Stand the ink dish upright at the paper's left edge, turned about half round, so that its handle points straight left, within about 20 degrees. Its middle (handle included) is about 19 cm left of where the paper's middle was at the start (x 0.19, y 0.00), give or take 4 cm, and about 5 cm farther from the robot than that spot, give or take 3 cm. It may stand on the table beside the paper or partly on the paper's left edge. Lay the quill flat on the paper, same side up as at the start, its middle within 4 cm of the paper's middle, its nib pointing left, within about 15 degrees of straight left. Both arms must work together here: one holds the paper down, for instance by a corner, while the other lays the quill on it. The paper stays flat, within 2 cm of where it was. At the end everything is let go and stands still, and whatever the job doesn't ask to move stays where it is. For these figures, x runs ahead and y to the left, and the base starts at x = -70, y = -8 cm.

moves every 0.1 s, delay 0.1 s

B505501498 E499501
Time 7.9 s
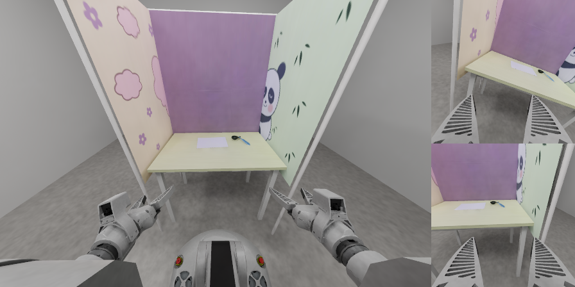C531 R573607333502536593600501497119e548564172 L441608334501537593594468512118e457562171 E500530

B510502500
B515502502
B519503502
B521504502
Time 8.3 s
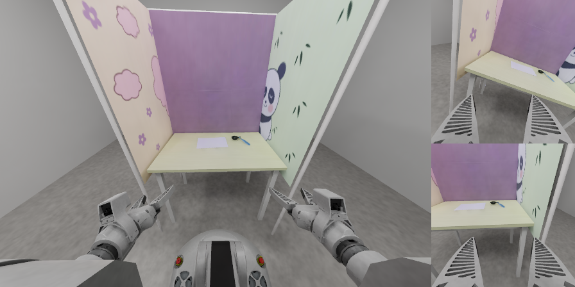C531 R573607334502536593600501497119e548564173 L441608335501537593594468512118e457562172 E500530

B522505503
B522505503
B522505503
B522505503
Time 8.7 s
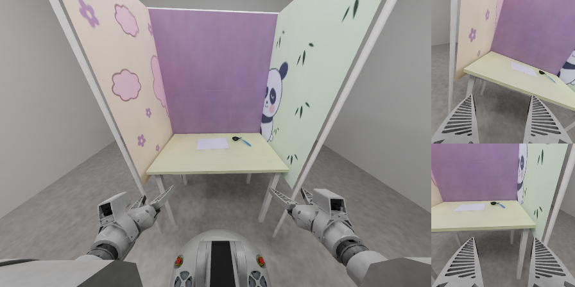C530 R573606336500536593600501499119e551563175 L441607334499537593594468513118e460561171 E500530

B521505503
B521505503
B521505503
B522505503
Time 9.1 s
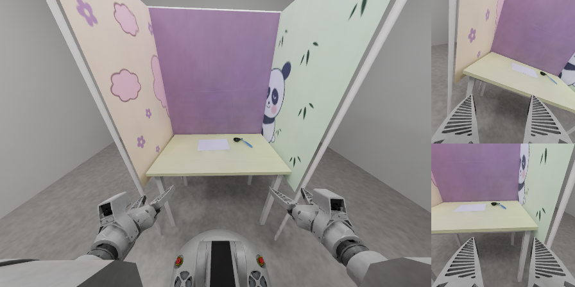C530 R568607337501536593600501498119e545564176 L436608336500537593594468513118e454563173 E500530

B522505503
B522505503
B522505503
B522505503
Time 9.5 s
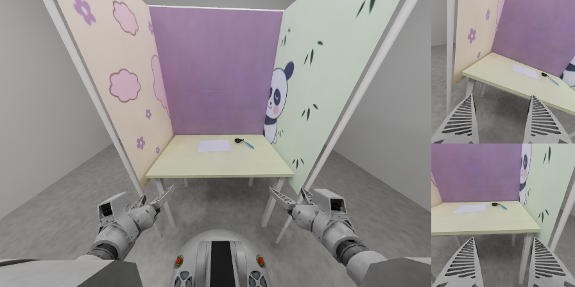C531 R572607335502536593600501498119e549565174 L441609335501537593594468512118e457563172 E500530

B522505503
B522505503
B522505502
B521505502
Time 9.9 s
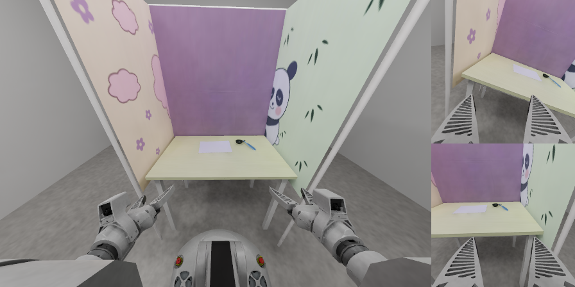C531 R573609333501536593600501498119e549567173 L441611333501537593594468512118e458565170 E500530

B521505503
B521505503
B522505503
B522505503
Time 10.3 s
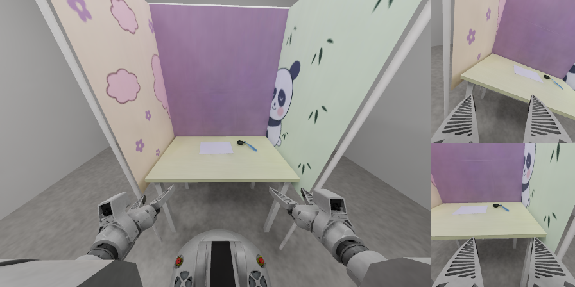C530 R570604334502536593600501498119e547561174 L439605335501537593594468512118e455559172 E500530

B522505503
B522505503
B522505503
B522505503
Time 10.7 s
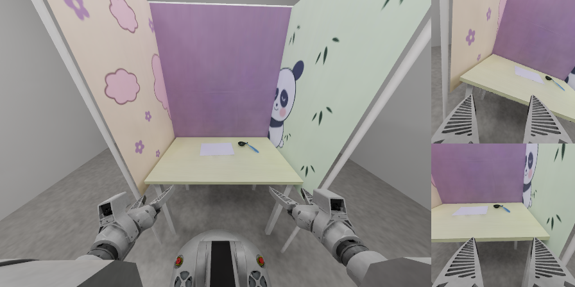C530 R574604334502536593600501498119e550561174 L442605335501537593594468512118e458560172 E500530

B522505503
B522505503
B521505503
B521505503
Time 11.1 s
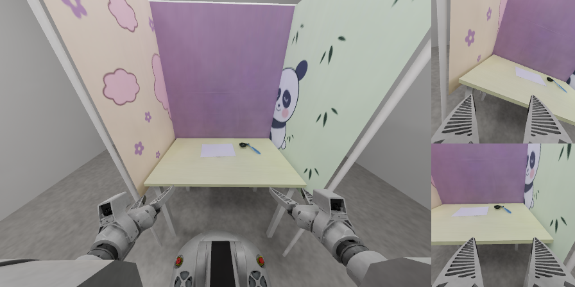C531 R574607332501536593600501498119e550564171 L442609332501537593594468512118e459563169 E500530

B521505503
B522505503
B522505503
B522505503
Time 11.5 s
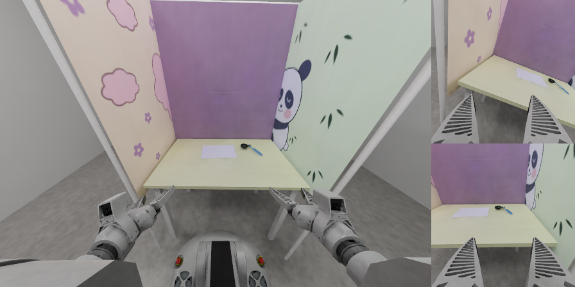C530 R572611334502536593600501497119e547568174 L440612336502537593594468511118e455566172 E500530

B522505503
B522505503
B522505503
B522505503
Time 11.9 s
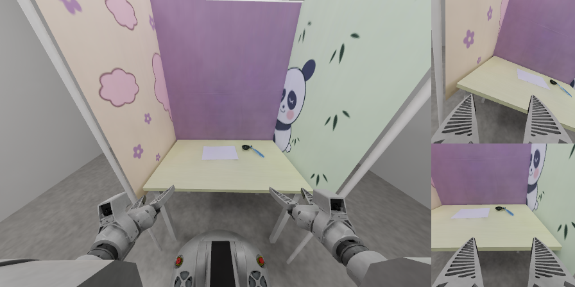C530 R572605335501536593600501498119e549562174 L441606335501537593594468512118e458561172 E500530

B522505503
B522505503
B522504503
B521504503
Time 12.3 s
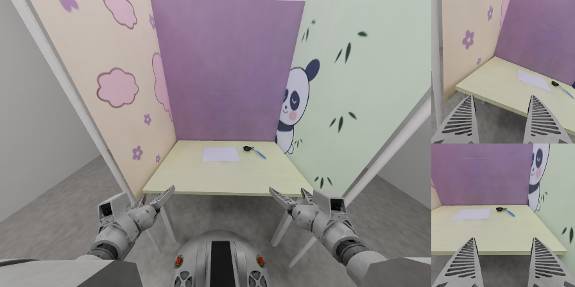C530 R568604336503536593600501496119e542562176 L437606338502537593594468511118e451560175 E500530

B521504503
B521505503
B522505503
B522505503
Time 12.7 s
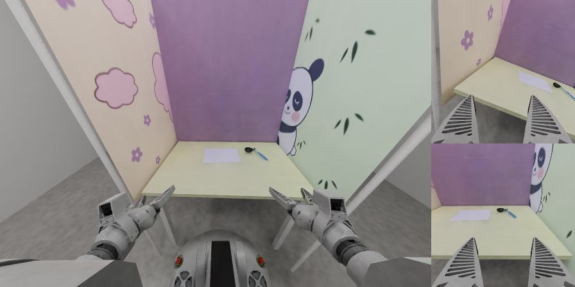C530 R572607337501536593600501498119e549564176 L441608336500537593594468513118e458562173 E500530

B522505502
B522505502
B522505503
B522505503
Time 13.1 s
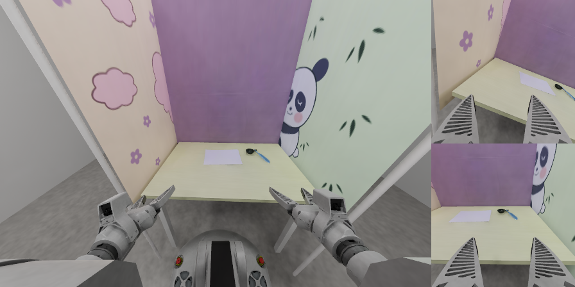C530 R573605335502536593600501498119e549563175 L441607336501537593594468512118e458561173 E500530

B522505503
B522505503
B522505503
B522505503
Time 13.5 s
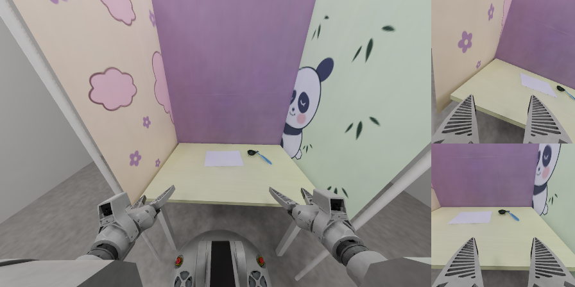C530 R573604335502536593600501498119e549561174 L441605335501537593594468512118e458560172 E500530

B522505503
B522505503
B522505503
B522505503
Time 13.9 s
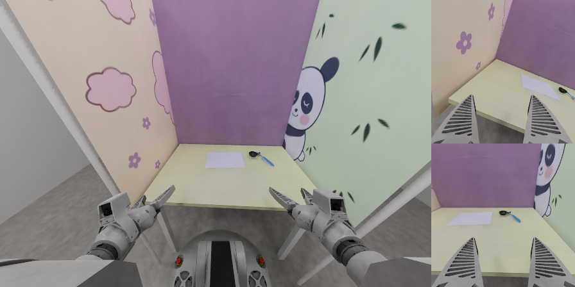C530 R573606337500536593600501499119e552563176 L442607336499537593594468513118e461562173 E500530

B522505503
B521505503
B521505503
B521505503
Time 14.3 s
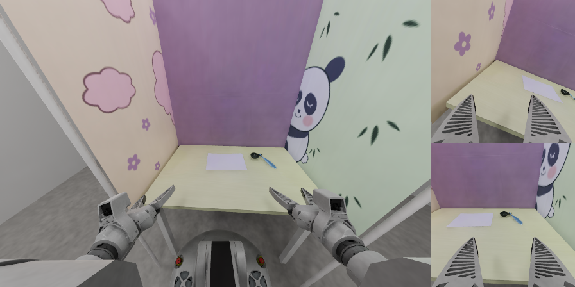C530 R572608334501536593600501499119e550565174 L441609334500537593594468513118e458563171 E500530

B522505503
B522505503
B522504503
B522504503
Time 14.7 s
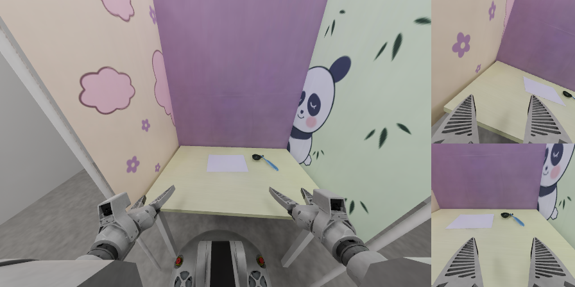C530 R571603336502536593600501498119e548561175 L440605336501537593594468512118e456559173 E500530

B522504503
B522505503
B522505503
B522505503
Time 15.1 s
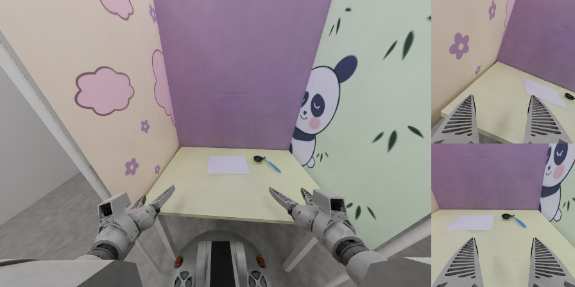C530 R573607335501536593600501498119e550564174 L442608334501537593594468512118e458562171 E500530

B522505503
B522505503
B522505503
B522505503
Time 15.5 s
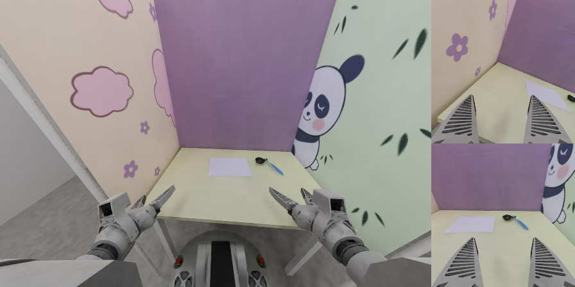C530 R573605335501536593600501498119e549563174 L441607335501537593594468512118e458561172 E500530

B522505503
B522505503
B522505503
B522505503
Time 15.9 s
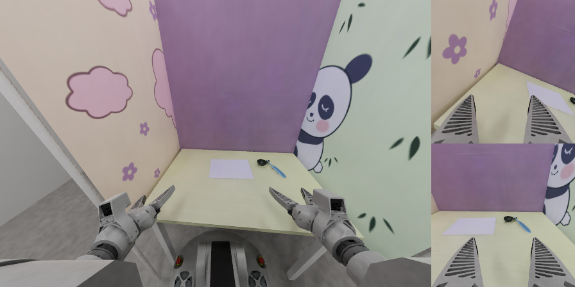C530 R574606330501536593600501498119e551563170 L442607330501537593594468512118e459561167 E500530

B522505503
B522505503
B522505503
B521504503
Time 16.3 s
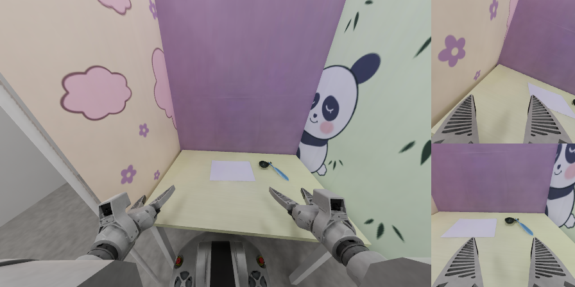C530 R575601337501536593600501498119e551558176 L443602337501537593594468512118e460557174 E500530

B521504502
B521504502
B522505503
B522505503
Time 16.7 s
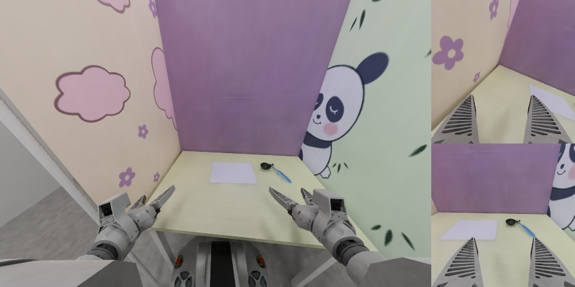C530 R575605335502536593600501497119e551562175 L444606336501537593594468512118e459561173 E500530

B522505503
B522505503
B522505503
B522505503
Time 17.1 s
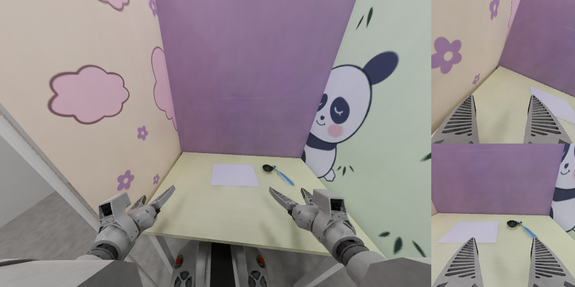C530 R572604336502536593600501498119e548561175 L441605336501537593594468512118e457559173 E500530

B522505503
B522505503
B522505503
B522505503
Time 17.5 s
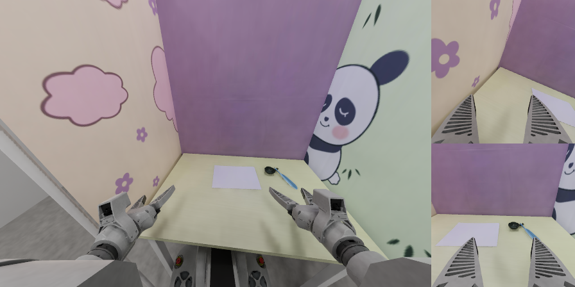C530 R571607334503536593600501497119e546564174 L440608336502537593594468511118e454563173 E500530

B522505503
B522505503
B522504503
B522504503
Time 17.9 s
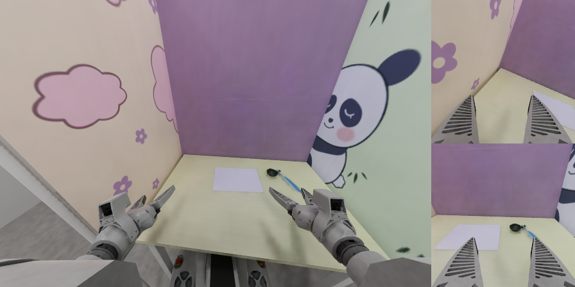C530 R571605335502536593600501497119e547562175 L440606336501537593594468512118e455561173 E500530

B517504502
B512503501
B507503501
hold
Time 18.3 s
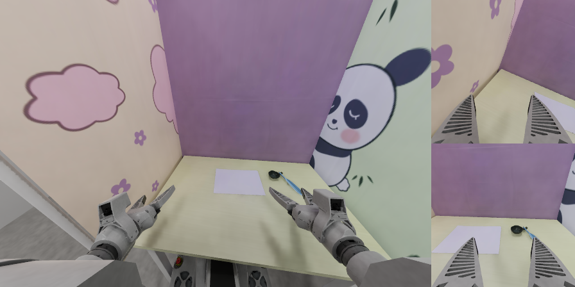C530 R570610336502536593600501498119e546567176 L439611337501537593594468512118e455565174 E500530

hold
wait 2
R502505514493501504500 L513505507499502501486
R505509527487503508500 L526509514499504503486
R506504538485503510500e507614620 L531511517499506504479e467524513
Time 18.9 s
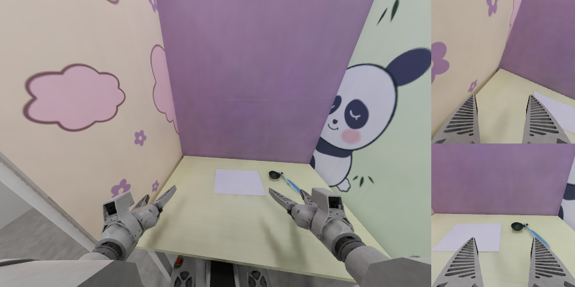C530 R571613337502542591600504496119e547574181 L443612338502538593594469511107e453567175 E500530

R507504543487503510500e527603631 L531510517499506504487e464526516
R504498534488502508500e556576611 L522505511499504502494
R506498535485500505500e601552626 L519506511499504502486
R506498525487499502500e593531596 L512505508500503502486
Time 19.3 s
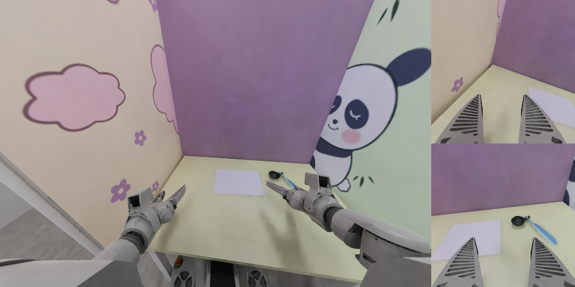C530 R572616347500553585598516491119e556599207 L453616343506540592596472505086e444576179 E500530

R514501530482499503500e688469571 L518506512500504503493e484518516
R522502538477499505500e719423578 L525509515499505504487e484524523
R533511542470501506500e714394593 L531511517498506504486
R540516531470505504500e674392585 L518506512499504503493
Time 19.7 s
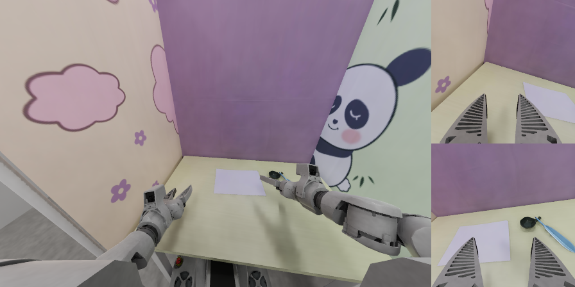C530 R566615356491557582598522496119e583600220 L462619348511541590597475500063e440583186 E500530

R551519535467507503500e641381596 L516505512500504503487
R555519541466508502500e608374603 L523509514499505504486
R549511536474507499500e571397583 L517507511499504503493
R552503541478506497495e548392579 L516506512500504503486
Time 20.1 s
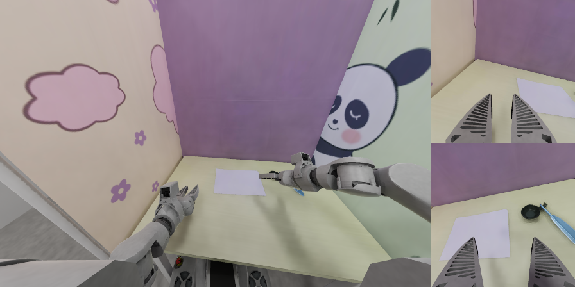C530 R570623362483577562596528491119e619578241 L471622352515543589598479494044e438591194 E500530

R547500544482502497495e520432577 L522510514499505504486
R538488539492500497500e502477554 L517508512499504503493
R528487539492495499500e484512562 L516508513499504504487
R528491542489492500500e472519578 L522511514499505505487
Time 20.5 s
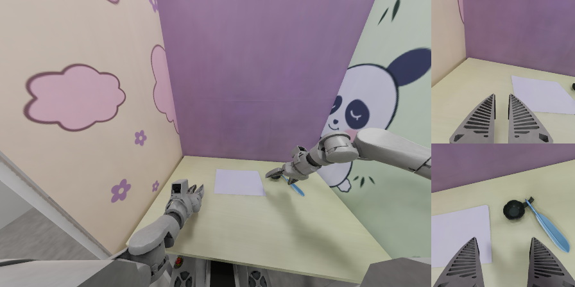C530 R583631369486590542596522483114e628558263 L479626356519545587598482489026e437596202 E500530

R516489536492492501500e476509565 L516508511500504504493
R515490533493488499500e473499566 L516509513499505504491
R521491530495486496500 L523513515498507505491
R523499518496484494500 L527514518498509506500
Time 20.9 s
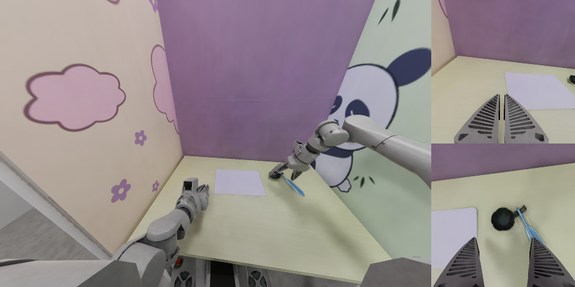C530 R593634378485595526598518491114e620561284 L487631360523548585597487482006e437601212 E500530

R520501510497483494500e503450525 L526514517499509506500
R521490511500489496500e507456513 L515508512500505504500
R524486510501490495500e506466508 L512508510499505504500
R521485512503490495500 L513511510498506504500
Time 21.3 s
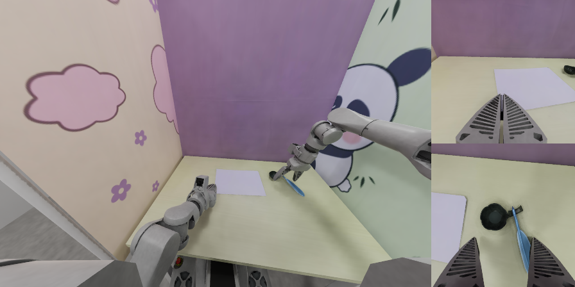C530 R601638378488598516599510510114e618550294 L497636365528552581595492471002e435606225 E500530

R514492506502491496500 L513510510499506504500
R509499499500494497500 L509507508500504503500
R508500498500494497500 L506506506500504503500
R508501497501494497500e506489495 L505506505499504503500
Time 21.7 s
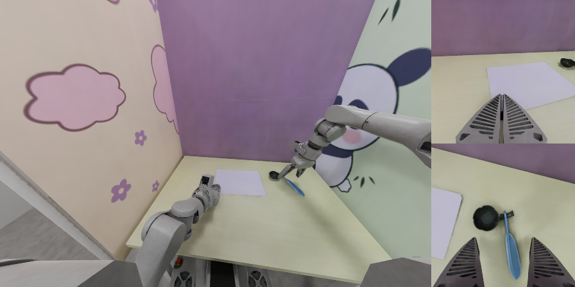C530 R605638379491598516598506520114e619546295 L502640368532554578594495465002e434607232 E500530

R507500497501495497500e507487494 L504506505499503503500
R506492505502496498500 L504505504500502503500
R505493505502497499500 L503504503500502502500
R504498501501497499500 L501503503500502502500
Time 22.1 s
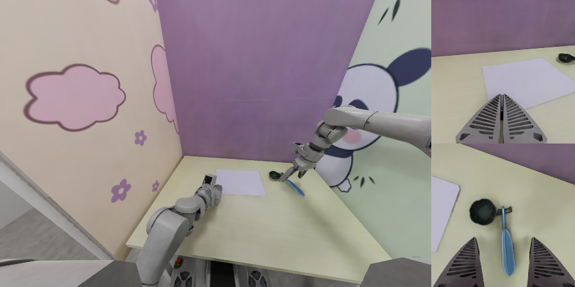C530 R608639377493598516596503527114e621543293 L504642369533556576592498461002e433608236 E500530

R505500500501497498500 L501503504
R505499500501497498500 L502504503499502502500
R505499500501497498500e503489498 L503503503
R503499501e502489499 L501501502
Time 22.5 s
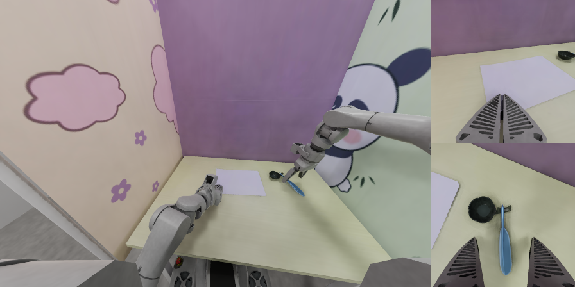C530 R610640376494599515595501531114e621543292 L505643370534557575591499459002e433608238 E500530

R499490509
R499493506
R500498501
hold
